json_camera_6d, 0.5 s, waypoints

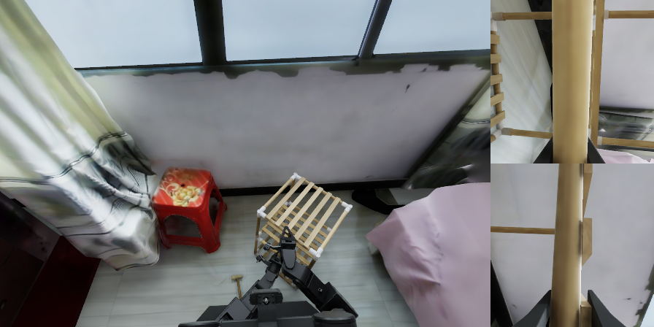R 194 314 1054, 6 -72 69, -2 -69 -72, 23. L 198 507 1264, 45 -55 70, 8 -76 -65, 17. Camera 1528, -1 -69 -73
{"right": {"position": [0.194, 0.314, 1.054], "rotation": [-0.998, -0.028, 0.058, -0.023, -0.689, -0.724], "gripper": 0.023}, "left": {"position": [0.198, 0.507, 1.264], "rotation": [-0.891, -0.345, 0.297, 0.078, -0.759, -0.647], "gripper": 0.017}}

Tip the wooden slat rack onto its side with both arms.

{"right": {"position": [0.194, 0.303, 1.043], "rotation": [-0.998, -0.032, 0.055, -0.018, -0.685, -0.728], "gripper": 0.000}, "left": {"position": [0.198, 0.495, 1.253], "rotation": [-0.890, -0.348, 0.296, 0.080, -0.758, -0.647], "gripper": 0.000}}
